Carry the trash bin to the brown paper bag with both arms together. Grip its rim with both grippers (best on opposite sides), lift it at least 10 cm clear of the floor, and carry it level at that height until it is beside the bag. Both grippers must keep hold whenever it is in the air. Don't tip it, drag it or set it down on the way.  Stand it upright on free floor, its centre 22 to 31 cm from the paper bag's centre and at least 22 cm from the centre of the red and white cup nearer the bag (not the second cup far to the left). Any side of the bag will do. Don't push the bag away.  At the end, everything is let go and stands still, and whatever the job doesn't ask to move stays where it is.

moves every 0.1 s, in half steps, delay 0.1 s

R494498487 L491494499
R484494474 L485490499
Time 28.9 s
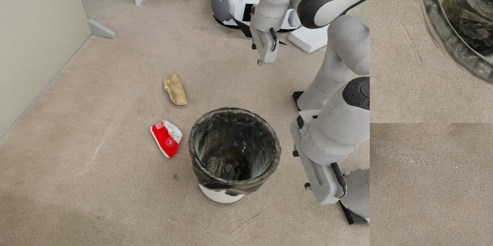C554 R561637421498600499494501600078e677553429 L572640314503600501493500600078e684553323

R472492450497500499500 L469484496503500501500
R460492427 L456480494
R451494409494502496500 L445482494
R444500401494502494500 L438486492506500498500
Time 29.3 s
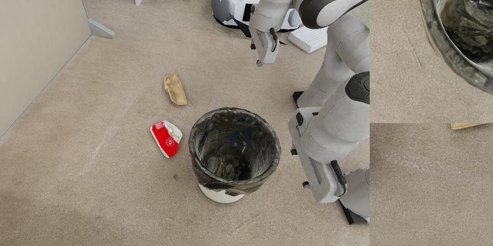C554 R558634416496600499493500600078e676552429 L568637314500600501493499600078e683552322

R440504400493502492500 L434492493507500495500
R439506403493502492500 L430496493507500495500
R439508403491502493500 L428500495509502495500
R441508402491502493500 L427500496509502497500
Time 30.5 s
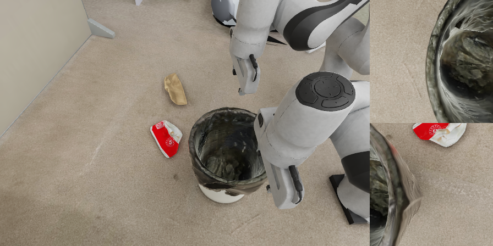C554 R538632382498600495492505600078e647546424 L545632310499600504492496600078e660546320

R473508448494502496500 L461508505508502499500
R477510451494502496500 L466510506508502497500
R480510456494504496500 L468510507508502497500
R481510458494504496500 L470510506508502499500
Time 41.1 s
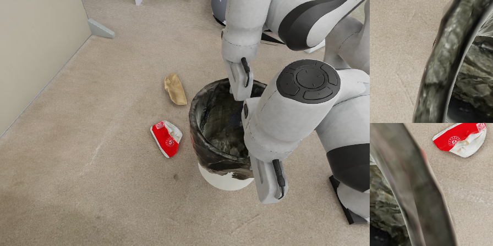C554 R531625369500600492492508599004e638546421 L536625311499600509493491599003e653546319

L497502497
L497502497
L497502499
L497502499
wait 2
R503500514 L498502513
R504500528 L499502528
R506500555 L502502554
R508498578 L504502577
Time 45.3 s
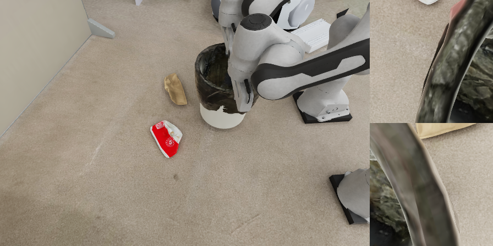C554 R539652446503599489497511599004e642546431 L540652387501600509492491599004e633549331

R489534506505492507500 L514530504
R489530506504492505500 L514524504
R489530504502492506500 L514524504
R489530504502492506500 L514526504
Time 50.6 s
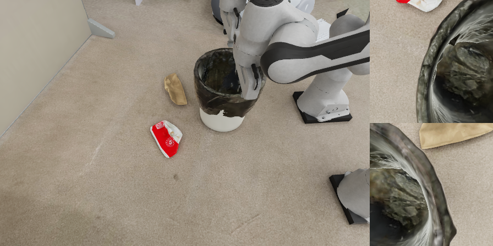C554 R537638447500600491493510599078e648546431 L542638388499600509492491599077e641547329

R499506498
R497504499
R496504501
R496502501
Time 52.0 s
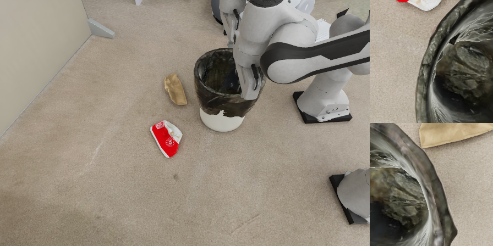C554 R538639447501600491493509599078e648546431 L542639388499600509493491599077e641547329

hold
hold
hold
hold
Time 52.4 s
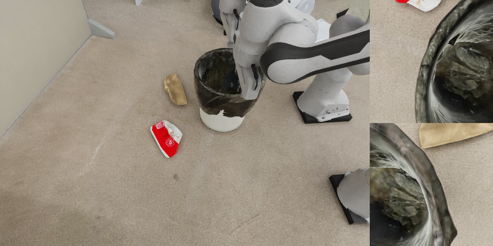C554 R537639447501600491493509599078e648546431 L542638388499600509493491599077e641547329

hold
hold
hold
hold
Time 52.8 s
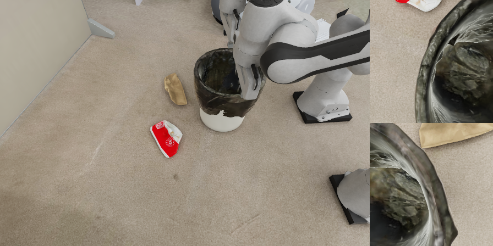C554 R537639446501600491493509599078e648546431 L542638388499600509493491599077e641547329

done
